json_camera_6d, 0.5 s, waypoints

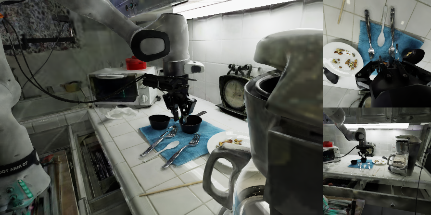R 67 43 683, 10 92 39, -70 -21 68, 34. Camera 374, -7 -93 -36
{"arm": {"position": [0.067, 0.043, 0.683], "rotation": [-0.709, 0.342, -0.617, -0.698, -0.212, 0.684], "gripper": 0.034}}

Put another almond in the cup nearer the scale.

{"arm": {"position": [0.213, 0.104, 0.553], "rotation": [-0.617, 0.388, -0.685, -0.778, -0.173, 0.604], "gripper": 0.034}}
